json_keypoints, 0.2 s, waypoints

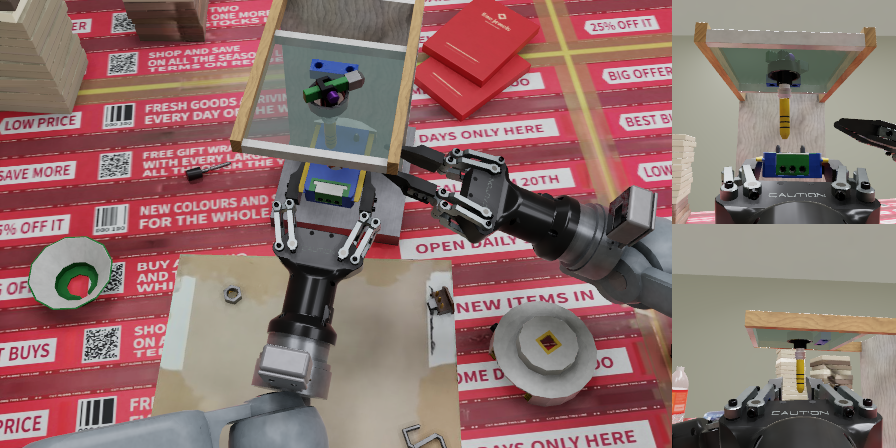R 544 -78 246, 34 89 29, 93 -37 3, 27. L 575 -27 208, 92 -29 26, -31 -95 1, 65. Camera 126 24 840, 51 -6 -86, -11 -99 0
{"right": {"points": [502.6, -185.0, 211.3, 522.3, -69.4, 245.6, 565.6, -86.6, 247.2]}, "left": {"points": [464.6, 8.1, 177.2, 561.9, -67.8, 208.7, 588.0, 13.2, 207.9]}}

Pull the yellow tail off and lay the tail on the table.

{"right": {"points": [511.3, -188.3, 203.2, 531.0, -75.0, 244.5, 573.7, -91.6, 244.3]}, "left": {"points": [473.1, 6.2, 180.7, 574.7, -59.2, 212.5, 594.1, 7.6, 211.8]}}
